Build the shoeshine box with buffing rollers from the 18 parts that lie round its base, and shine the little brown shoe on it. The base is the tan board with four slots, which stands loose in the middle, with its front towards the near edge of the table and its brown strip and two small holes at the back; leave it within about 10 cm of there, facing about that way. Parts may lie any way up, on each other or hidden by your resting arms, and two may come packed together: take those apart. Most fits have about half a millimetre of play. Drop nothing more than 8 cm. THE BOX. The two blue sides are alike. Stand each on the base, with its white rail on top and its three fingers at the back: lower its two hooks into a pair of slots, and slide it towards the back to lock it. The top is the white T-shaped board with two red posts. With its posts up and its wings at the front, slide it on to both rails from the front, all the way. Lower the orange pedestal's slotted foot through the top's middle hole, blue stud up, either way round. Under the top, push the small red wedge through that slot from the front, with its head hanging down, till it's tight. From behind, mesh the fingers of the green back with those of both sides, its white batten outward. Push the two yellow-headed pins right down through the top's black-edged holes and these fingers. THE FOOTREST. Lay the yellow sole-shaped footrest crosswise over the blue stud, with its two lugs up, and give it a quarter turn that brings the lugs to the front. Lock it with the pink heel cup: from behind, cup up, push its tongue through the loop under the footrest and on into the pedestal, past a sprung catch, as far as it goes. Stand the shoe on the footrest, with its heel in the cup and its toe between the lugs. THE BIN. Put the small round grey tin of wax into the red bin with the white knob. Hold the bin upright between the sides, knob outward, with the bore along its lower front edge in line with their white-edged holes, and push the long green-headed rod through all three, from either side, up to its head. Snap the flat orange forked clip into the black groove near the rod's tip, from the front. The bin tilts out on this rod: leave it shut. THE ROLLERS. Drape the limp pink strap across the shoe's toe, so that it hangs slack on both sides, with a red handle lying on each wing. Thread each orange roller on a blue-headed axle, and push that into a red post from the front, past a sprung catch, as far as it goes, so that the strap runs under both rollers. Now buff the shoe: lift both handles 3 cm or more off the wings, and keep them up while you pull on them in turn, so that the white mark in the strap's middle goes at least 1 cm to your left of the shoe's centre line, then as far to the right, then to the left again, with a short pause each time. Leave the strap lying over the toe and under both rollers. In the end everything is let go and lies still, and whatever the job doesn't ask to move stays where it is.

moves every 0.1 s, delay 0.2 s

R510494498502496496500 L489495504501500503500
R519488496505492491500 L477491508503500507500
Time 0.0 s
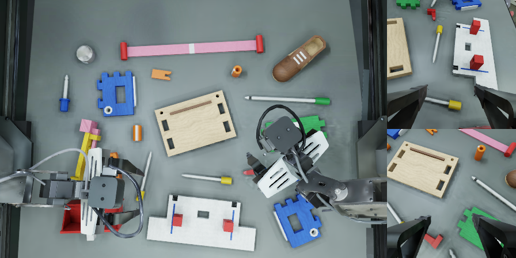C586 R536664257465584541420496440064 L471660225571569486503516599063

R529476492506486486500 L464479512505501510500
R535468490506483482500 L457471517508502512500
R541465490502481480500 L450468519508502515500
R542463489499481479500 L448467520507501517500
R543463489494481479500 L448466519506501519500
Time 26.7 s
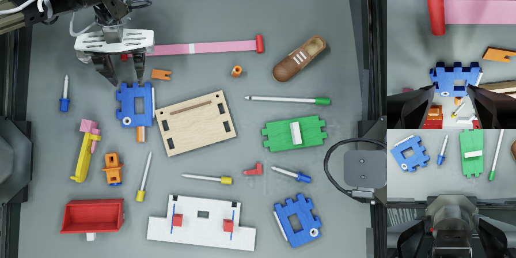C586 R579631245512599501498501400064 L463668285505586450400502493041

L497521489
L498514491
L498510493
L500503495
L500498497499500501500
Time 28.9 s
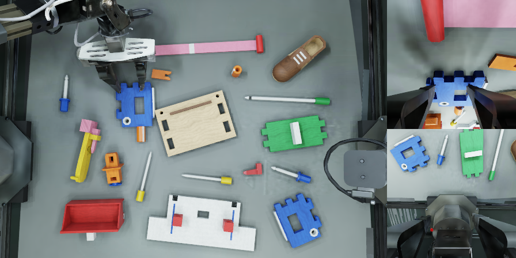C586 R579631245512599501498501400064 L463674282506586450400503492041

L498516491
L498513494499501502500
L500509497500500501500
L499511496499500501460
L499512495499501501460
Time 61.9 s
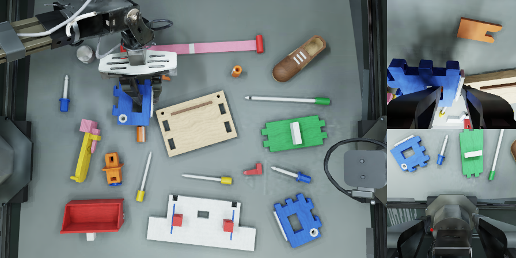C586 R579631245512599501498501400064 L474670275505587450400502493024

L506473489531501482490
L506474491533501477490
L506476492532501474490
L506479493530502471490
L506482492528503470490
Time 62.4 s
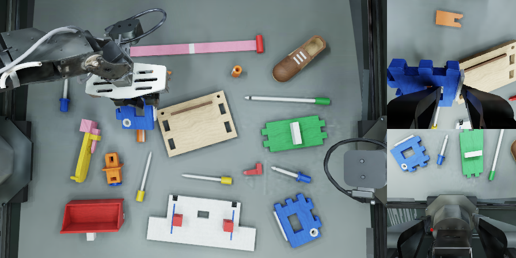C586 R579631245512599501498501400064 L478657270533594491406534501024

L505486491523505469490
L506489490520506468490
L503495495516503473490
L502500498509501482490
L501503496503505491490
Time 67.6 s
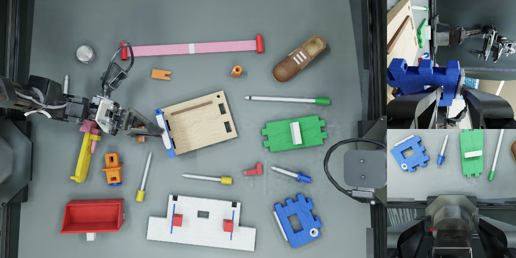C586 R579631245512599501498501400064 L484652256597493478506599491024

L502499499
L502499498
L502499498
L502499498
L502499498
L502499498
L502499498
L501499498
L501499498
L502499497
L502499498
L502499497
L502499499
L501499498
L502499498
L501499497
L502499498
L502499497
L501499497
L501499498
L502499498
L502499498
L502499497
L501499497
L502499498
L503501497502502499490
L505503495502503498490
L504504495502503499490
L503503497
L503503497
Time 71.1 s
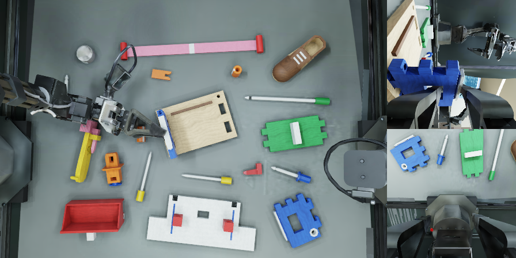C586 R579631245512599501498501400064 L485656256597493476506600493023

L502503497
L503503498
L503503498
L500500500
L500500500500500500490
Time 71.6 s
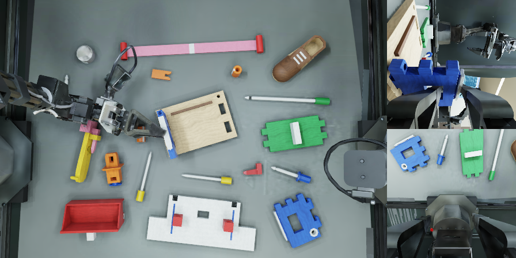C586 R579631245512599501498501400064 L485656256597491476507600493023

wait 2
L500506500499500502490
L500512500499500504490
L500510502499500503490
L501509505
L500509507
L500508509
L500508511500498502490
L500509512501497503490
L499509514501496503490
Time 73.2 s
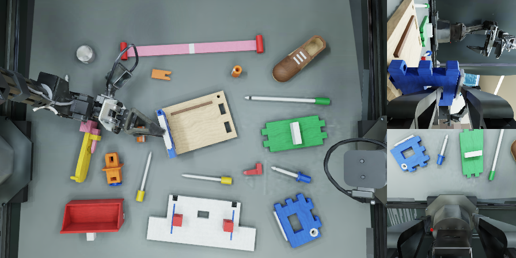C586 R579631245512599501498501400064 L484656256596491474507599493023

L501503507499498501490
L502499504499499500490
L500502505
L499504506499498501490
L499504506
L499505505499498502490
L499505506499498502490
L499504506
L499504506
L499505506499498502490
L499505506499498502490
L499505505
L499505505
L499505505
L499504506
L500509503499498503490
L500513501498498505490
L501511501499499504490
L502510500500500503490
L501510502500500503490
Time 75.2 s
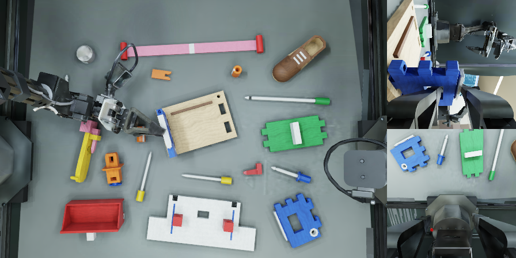C586 R579631245512599501498501400064 L484656256596490475508599493023

L501510504499500503490
L500510506499500503490
L500510508499499503490
L500510510500498503490
L500510512500497503490
L500510516501495503490
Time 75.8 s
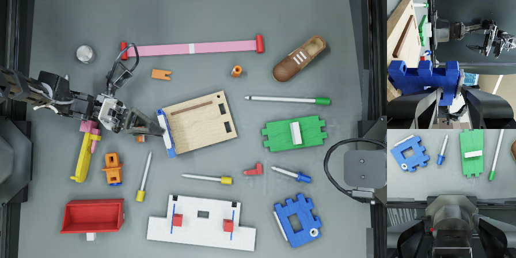C586 R579631245512599501498501400064 L484656256596490473508599493023

L499511521501494503490
L499510521501494503490
L499510520501494503490
L500505516501495501490
L501500512500497500490
L501498507500498500490
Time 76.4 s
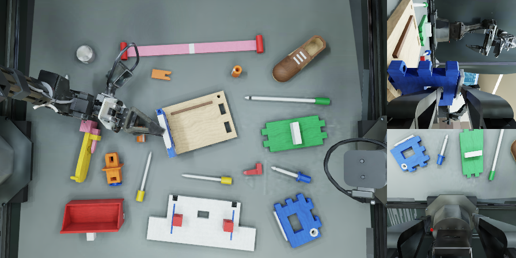C586 R579631245512599501498501400064 L484656256596490473508599493023

L502497504499499499490
L501500505
L499504506498498501490
L499503506
L500503505
L500503505
L499504505
L500504505
L500503505
L499504505
L500503505
L500503502499499504490
L500503499498500506490
L501502497498500507490
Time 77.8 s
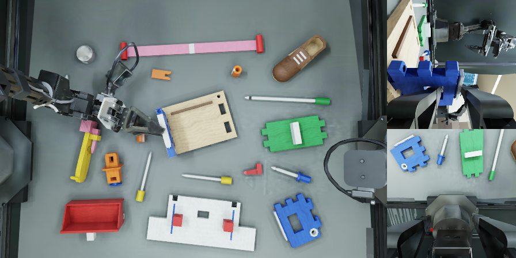C586 R579631245512599501498501400064 L484655257596489473509599492023

L501500494498501507490
L501500492498502506490
L500498492498502506490
L500502495498501505490
L500505497499501504490
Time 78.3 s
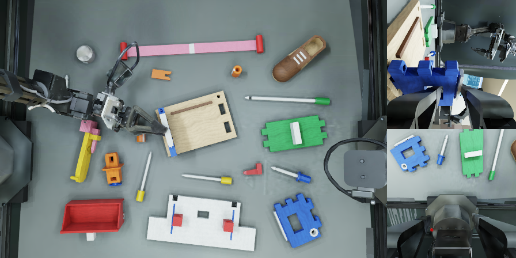C586 R579631245512599501498501400064 L485656257597498474500600491023

L499504498
L499504500
L497504501
L497504503
L498504505
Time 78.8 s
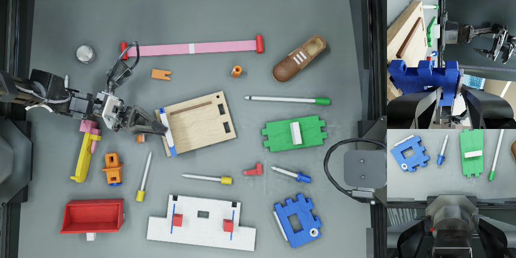C586 R579631245512599501498501400064 L485656257597499474498600490023

L498505507500499502490
L499504508
L499504508500498501490
L499504508
L499505508
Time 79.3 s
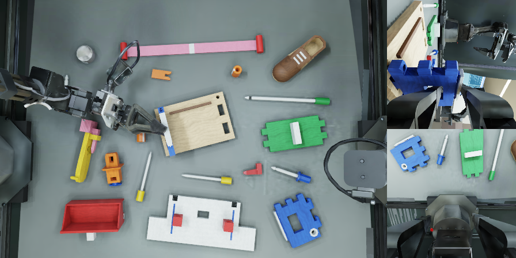C586 R579631245512599501498501400064 L485656257596499472498600490023

L500501506
L500497503500499500490
L501496500499500499490
L501495497499501499490
L500498499
L498502499498500501490
L498501500
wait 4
L501499498500500500490
L503498495501502499490
L502498494
L502499495
L501499495501501500514
L502499495501501499513
L502499495501501499511
L502498495
L501500496
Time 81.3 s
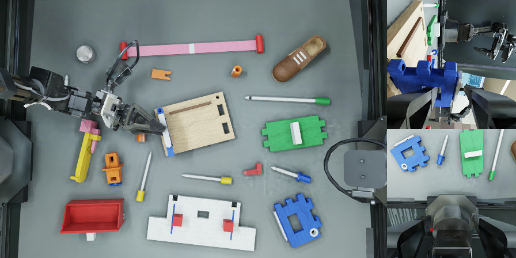C586 R579631245512599501498501400064 L484656257596499472498599489035

L501500497
L502500496
L502500496
L500502493503502499500
L498504490505502499500
L498504490507501498500
L498503490508500498500
L500502491505501499500
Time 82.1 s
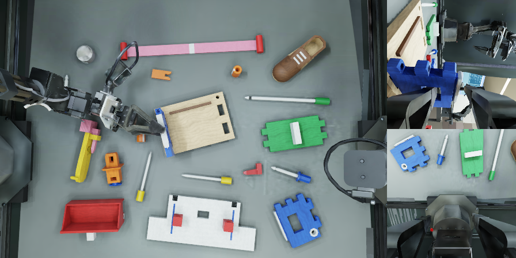C586 R579631245512599501498501400064 L484656256596498472500600493035

L501502494
L501501498
L500501501501500500500
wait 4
L503503502503499500500
L504505504504499500500
L504504504503499500500
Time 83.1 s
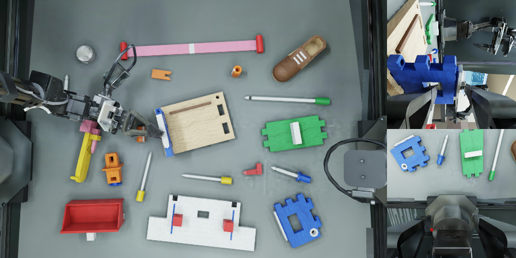C586 R579631245512599501498501400064 L483657255596499473501600498035

L504501502
L503500502502500500465
L503501502502500500465
L502504501501500501477
L502504501501500501477
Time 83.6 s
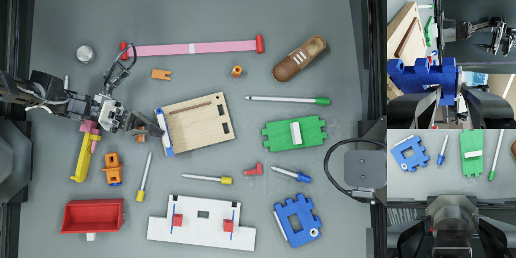C586 R579631245512599501498501400064 L484657256596498473502600499023

L502505501501500501477
L502504501
L502504501
L502504501
L502504501
L502504502
L501505504501500502490
L501505505
L501505506
L500505508
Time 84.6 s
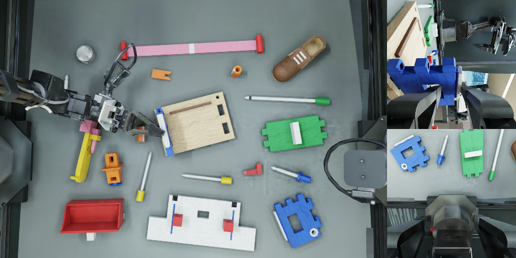C586 R579631245512599501498501400064 L484657256596498472502600500023

L500504509
L500505510
L501505513501497501490
L500505514501496502490
L501505515501495502490
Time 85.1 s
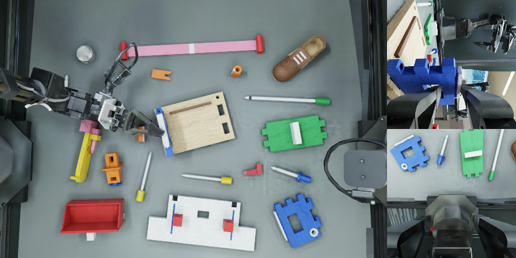C586 R579631245512599501498501400064 L483657256596498471502600500023

L501505515501495502490
L500506514501496502490
L501504513501496501490
L501503511500497501490
L502500508500498500490
L503497506
L501499507
L500502507500498501490
L499502507
L500502507
L500501507
L500501505
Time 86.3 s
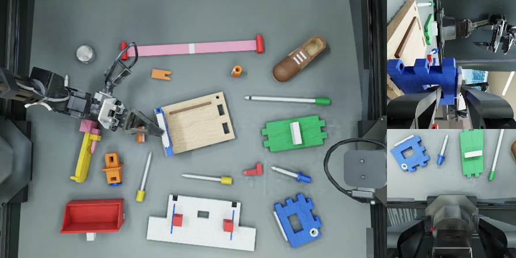C586 R579631245512599501498501400064 L483657256596498471502600500023

L500501505
L500502505
L500502505
L500501505
L500501505
L500501505
L500501505
L500501505
L500502505
L500501505
L500501505
L500501505
L500501505
L500501505
L500502505
L500501504
L500501504
L500501505
L500500503498500499490
L500498502497501498490
L500499504498500499490
L501500505500499500490
L501500506
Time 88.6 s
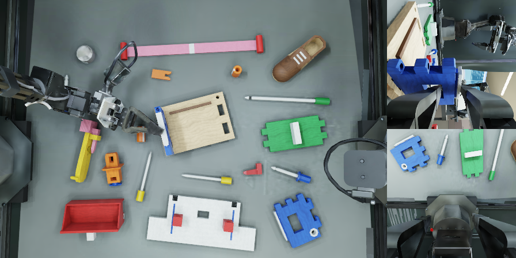C586 R579631245512599501498501400064 L483657257596497471503600499023

L501500507
L501500507
L501500507
L501499503
L502498499499501499490
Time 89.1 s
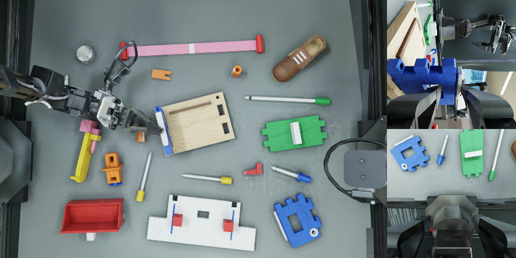C586 R579631245512599501498501400064 L483657257595497470503600499023

L502498496
L502498493498502499490
L501498494
L500498495499501500490
L500498496
L501498496
L501498496
L501498496
L501499495
L500498495
L501498495
L501498496
L501498496
L501498496
L501498496
L501498495
L500499496
L501498496
L501499495
L501498496
L500498496
L501498496
L501499495
L501498495
L501498496
L501498496
L501498496
L501498496
L501498496
L501496495500502499490
L501495494500502498490
L502494495500502498490
L501495494500502498490
L501495495500502498514
L501496495500502498505
L501495495
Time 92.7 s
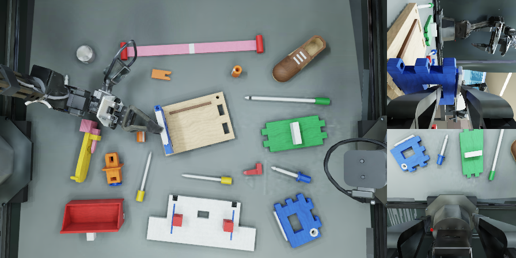C586 R579631245512599501498501400064 L483657257596497471503600498023

L501496495
L501497495
L501497495
L501497495
L501497496
L501497495
L501497495
L501497495
L501497495
L501497495
L501497496
L501497496
L501497495
L502497495
L502497495
L501497495
L501497496
L501497495
L501497495
L501497495
L501497495
L501497495
L501497495
L501497496
L501497495
L501497495
L501497495
L501497495
L501498495
L501497496
L501498495
L501498497
L500499498500501500500
L500499499
hold
L500498499
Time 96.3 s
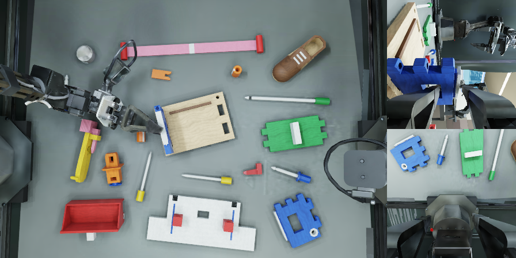C586 R579631245512599501498501400064 L483656257596496471503600497028

L501499498
L500499499
L501498499
L501498498
L501498498
L501498498
L501498498
L501498498
L501498498
L501498498
L501498499
L501498498
L501498498
L501498498
L501498498
L501498498
L501498498
L501498499
L501498499
L501498498
L501498498
L501498499
L501498498
L501498498
R497507491500495500483 L490498503500499499500
R493514482501490501483 L480498507
R487524467501483501490 L467498512
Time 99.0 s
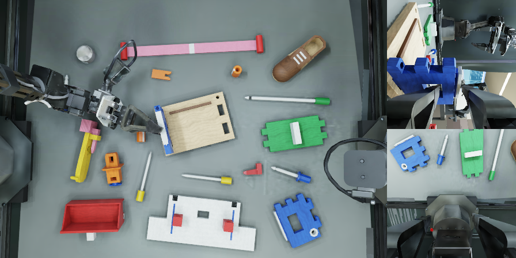C586 R579631245512599501498501400060 L482656257595496471503600497028

R482530458501480501500 L459499513
R478532452500482501500 L457486512503498501500
R477532450499484502500 L458473511506497502500
R477533450499488503500 L468468514519491505500
R477533449499490503500 L475470517530485508500
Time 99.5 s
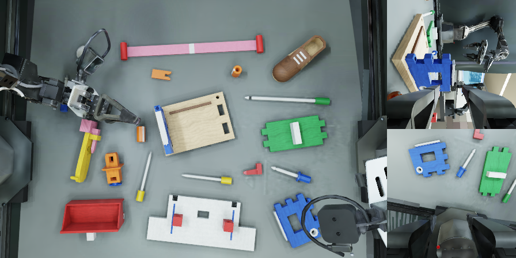C586 R571642229509600504522502403047 L468654264596497474503600499028

R476532449497492505500 L481473516536483510500
R474530448496494506500 L483475515537482510500
R479534457496496506500 L481478514536481511500
R484538465497498505500 L480480511535481512500
R490534479498499503500 L480485504530483513500
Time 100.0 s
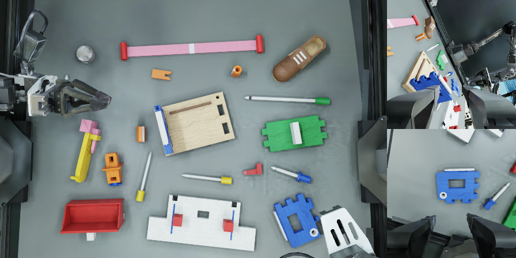C586 R561659206504600502535501406047 L457640272598517505483586548028

R496529490 L481488500524485512500
R499516497 L482491496516488512500
R502507500 L483491494510491512500
R501501501 L485495491503493513500
L490496496500496510500
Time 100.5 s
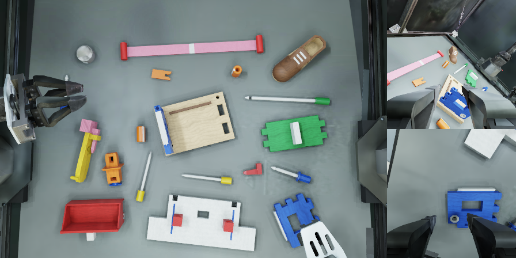C586 R558669200502600500536500407047 L449635273591526532459560568028

L494494495502495508500
L497492499503496506500
L501493496502500505500
L502493500501501503500
L502493503498503502500
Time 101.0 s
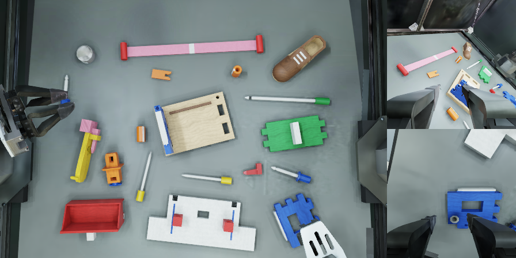C586 R558670200502600501536500407047 L444635270584537541445553565028

L497492499494501508500
L497492497492501508500
L492491490486500514500
L488491481481499523500
L485491476480499531500
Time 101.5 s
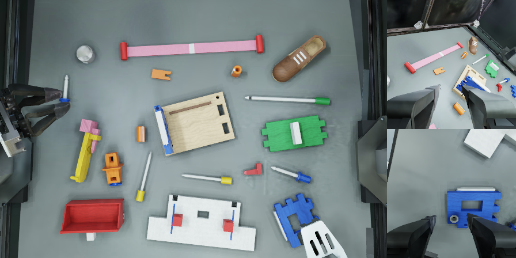C586 R558670201502600500536500407047 L441635269578549539439548563028

L484492470482503537500
L483493469483504540500
L483492466483507541500
L483492463483509541500
L485493464485512538500
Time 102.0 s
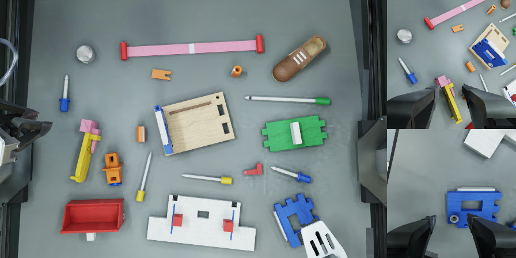C586 R558670201502600500536500407047 L433633259545587521420529552028

L487492465487513535500
L491493473491511526500
L494494480494509520500
L499495490497505511500
L503496496499503504500
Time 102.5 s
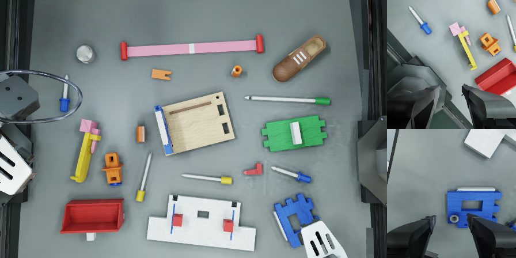C586 R558670201502600500536500407047 L425631245496600498421498561028

L504497500
L503497502501501499500
L503497502
L503497502
L503498502
